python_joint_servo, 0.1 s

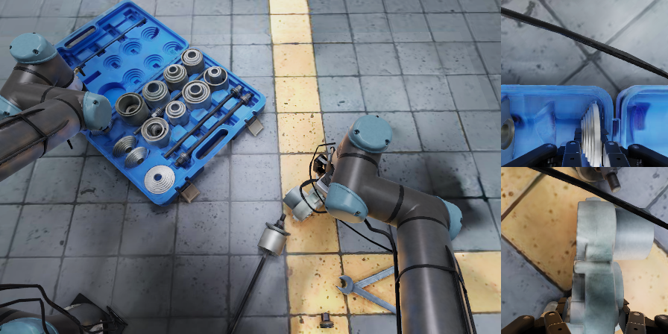R joints 99 -55 83 -118 -90 25, 661 -64 68, 0 1 -100, 27 96 1, 57. L joints 110 -70 106 -126 -90 30, 482 620 71, 0 0 -100, 17 98 0, 20. Camera 322 -9 849, 33 20 -93, 51 -86 0
right.servo_j([1.726, -0.963, 1.448, -2.060, -1.571, 0.431])
right.gripper.move(0.057)
left.servo_j([1.918, -1.222, 1.856, -2.204, -1.574, 0.524])
left.gripper.move(0.020)

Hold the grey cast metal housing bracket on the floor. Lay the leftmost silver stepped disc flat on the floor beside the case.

right.servo_j([1.725, -0.963, 1.448, -2.061, -1.570, 0.431])
right.gripper.move(0.017)
left.servo_j([1.916, -1.226, 1.855, -2.199, -1.574, 0.523])
left.gripper.move(0.000)
